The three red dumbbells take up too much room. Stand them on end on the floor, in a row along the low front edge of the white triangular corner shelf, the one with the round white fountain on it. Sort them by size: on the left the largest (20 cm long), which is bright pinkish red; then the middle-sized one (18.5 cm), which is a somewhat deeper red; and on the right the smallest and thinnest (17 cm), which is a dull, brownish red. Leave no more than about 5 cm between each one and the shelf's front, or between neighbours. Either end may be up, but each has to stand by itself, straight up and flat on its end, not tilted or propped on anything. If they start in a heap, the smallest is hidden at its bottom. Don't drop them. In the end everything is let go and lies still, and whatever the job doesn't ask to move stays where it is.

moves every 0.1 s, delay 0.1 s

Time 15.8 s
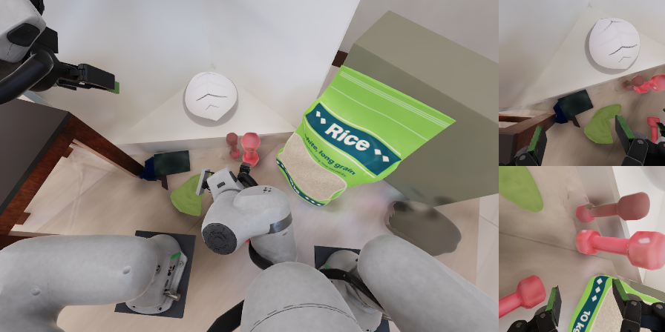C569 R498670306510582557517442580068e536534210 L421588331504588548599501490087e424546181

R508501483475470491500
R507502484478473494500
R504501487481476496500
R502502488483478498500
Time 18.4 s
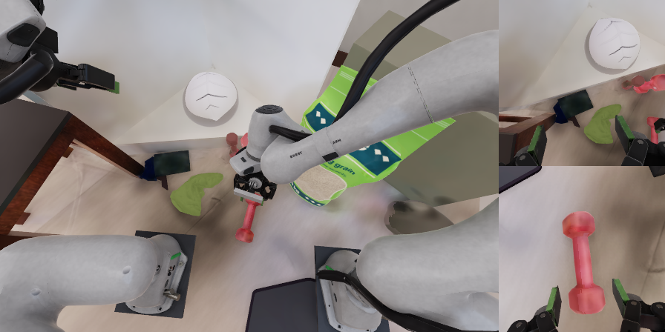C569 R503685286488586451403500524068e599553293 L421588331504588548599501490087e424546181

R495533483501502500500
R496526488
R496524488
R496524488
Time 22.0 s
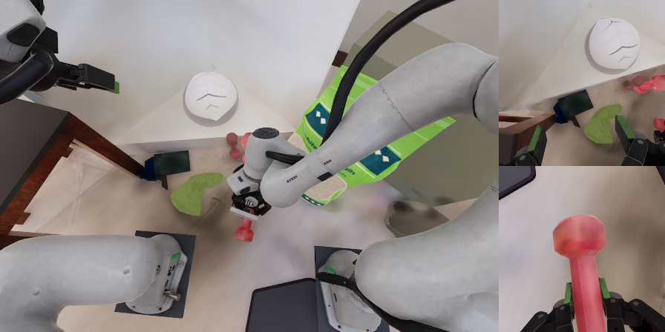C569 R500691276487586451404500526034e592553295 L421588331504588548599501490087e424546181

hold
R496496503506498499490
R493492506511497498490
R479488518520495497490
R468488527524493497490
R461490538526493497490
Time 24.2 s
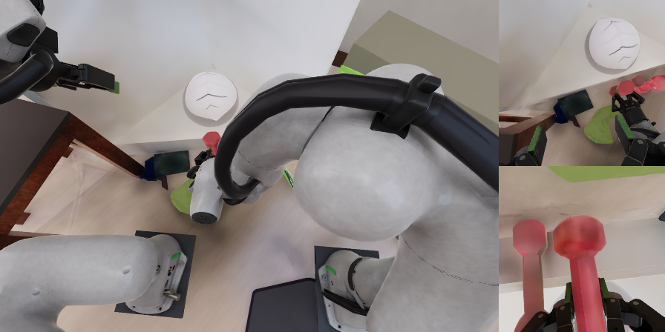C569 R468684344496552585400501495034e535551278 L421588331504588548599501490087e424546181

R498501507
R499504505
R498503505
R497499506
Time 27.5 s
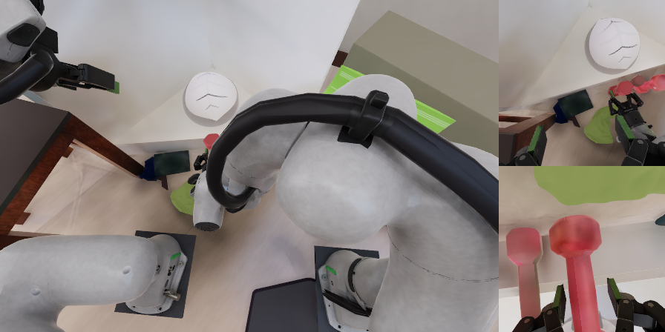C569 R467686341494545589400500493056e531553276 L421588331504588548599501490087e424546181

R530478457493499501514
R549482465486498504514
R563482478488498503511
R559479481495499501500
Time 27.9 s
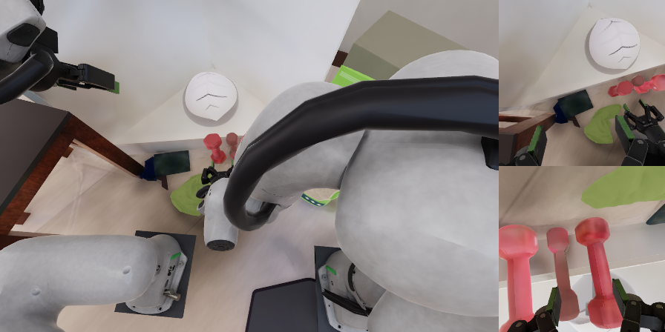C569 R480678326491555583400496492069e540539267 L421588331504588548599501490087e424546181

R551484478502501498500
R550483482506502496500
R535492493507502496500
R519501498505502497500
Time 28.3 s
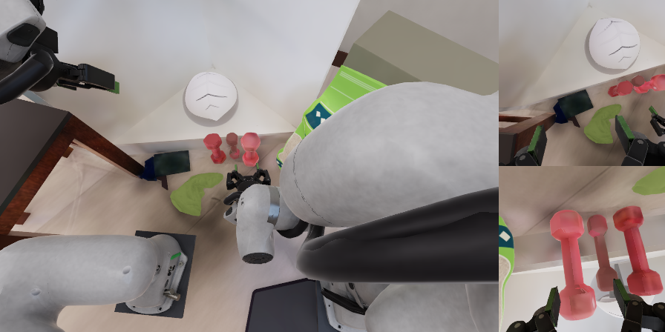C569 R500671318493553584400499492070e550528257 L421588331504588548599501490087e424546181

R505504502
R503502501
R502499500
R502499500
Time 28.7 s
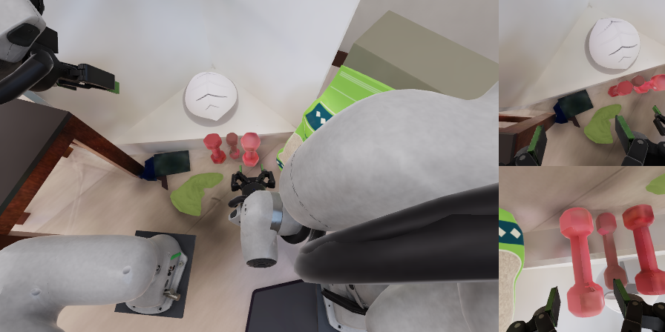C569 R503672319495551586400500494070e550529257 L421588331504588548599501490087e424546181

R503499500
R503499500
R502499500
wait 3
R499507512
R498513525
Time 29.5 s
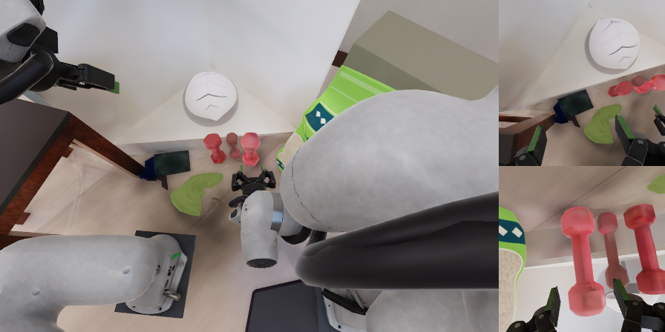C569 R503672319495550586400501494070e550529258 L421588331504588548599501490087e424546181

R497520534
R497521533
R496516526
R497515524
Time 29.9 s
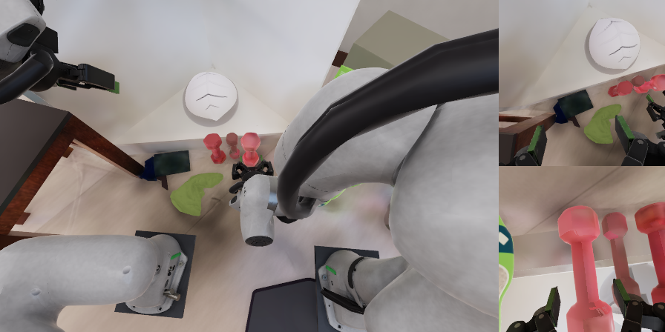C569 R503678331496551586400501494070e547535268 L421588331504588548599501490087e424546181

R497516525
R498515523
R498512518
R498505508500499501460
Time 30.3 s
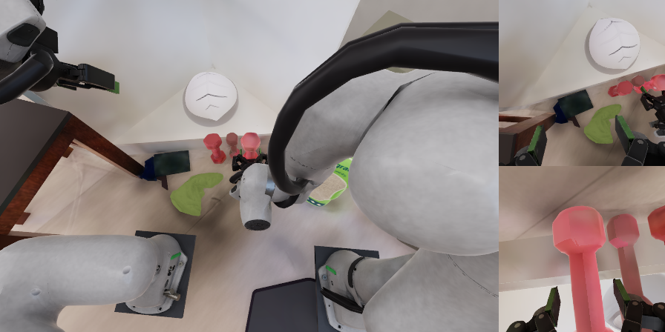C569 R502684341496550586400501494070e546540275 L421588331504588548599501490087e424546181

R498502502500499501460
R500502499500499501460
R500502500500500500460
R500501500500500500460
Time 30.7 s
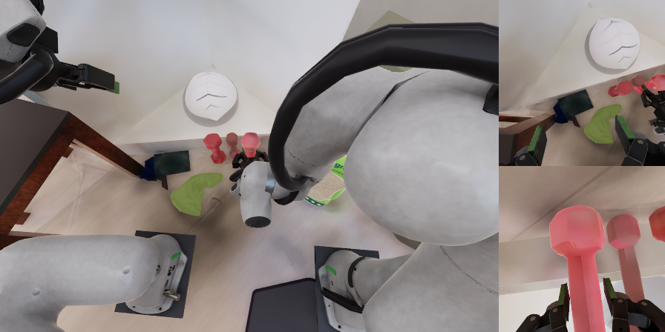C569 R502685342495550586400501494042e546541276 L421588331504588548599501490087e424546181

R499501500500500500463
R499501500500500500463
R499501500500500500463
hold
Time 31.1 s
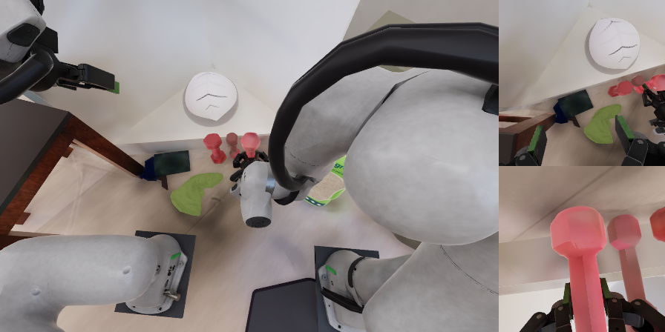C569 R502685342495550586400501494037e546541276 L421588331504588548599501490087e424546181

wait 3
R499497500
R499493500
R500482498
R500471496
R502459494
R502454496504500500490
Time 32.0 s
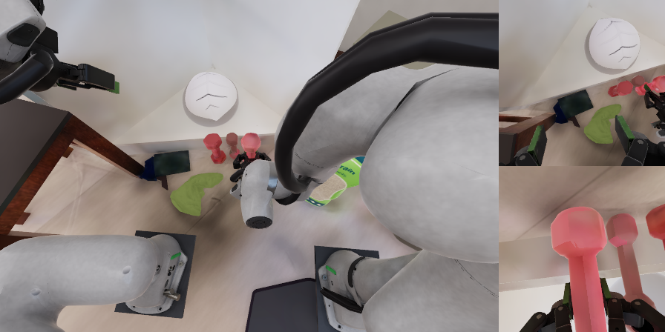C569 R503681339495553585400500494037e548538273 L421588331504588548599501490087e424546181

R502470498
R500485502
R498492505
R497490506
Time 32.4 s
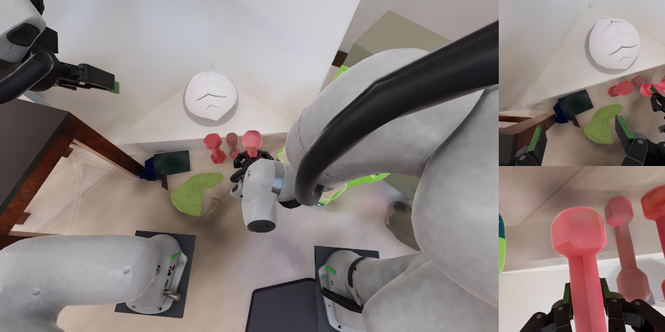C569 R504674337495553585400501494037e551532266 L421588331504588548599501490087e424546181

R497486506503500501490
R498487506503500501490
R499491503
R500498500
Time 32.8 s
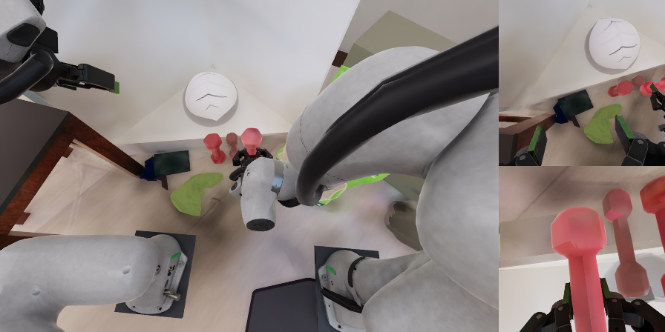C569 R503672339495551586400500494037e552531265 L421588331504588548599501490087e424546181

hold
R499498502
R500498502
hold
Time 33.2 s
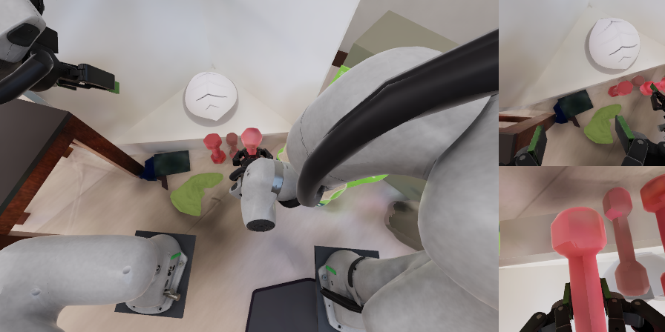C569 R503671339495550586400500494037e552531265 L421588331504588548599501490087e424546181

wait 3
R491497494499496499490
R481494488498492497490
R463495479498487497490
R453498474498486497490
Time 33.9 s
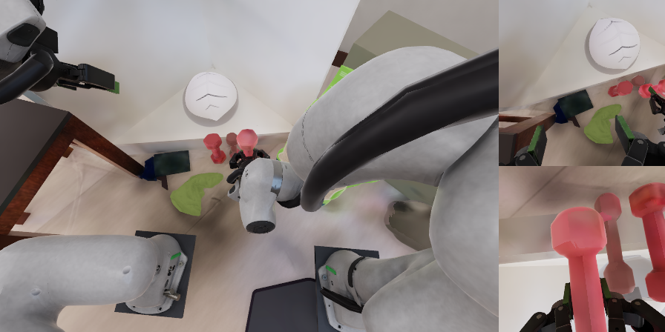C569 R498670335490552585401503486037e552530263 L421588331504588548599501490087e424546181

R448505474497487497490
R448507478497489497490
R447508486498492498490
R445509489498494499490
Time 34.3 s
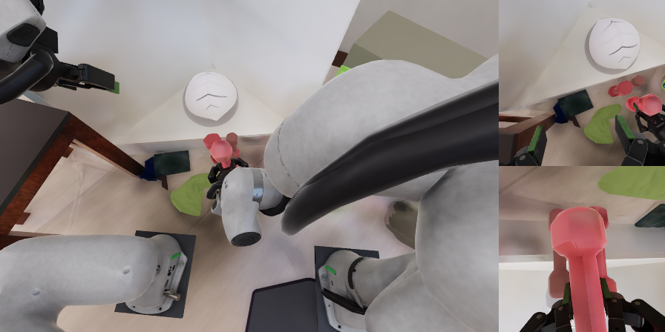C569 R476671325476556580406506468037e547533263 L421588331504588548599501490087e424546181

R444511498499500500490
R445512507501505502490
R454512526503513503490
R463514538504517505490
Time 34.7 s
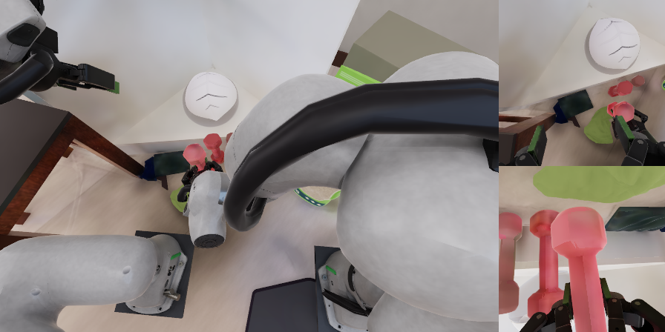C569 R454674325477555580405504470037e537542269 L421588331504588548599501490087e424546181

R480513544504515503490
R489513541503510503490
R498511525501505501490
R499509514
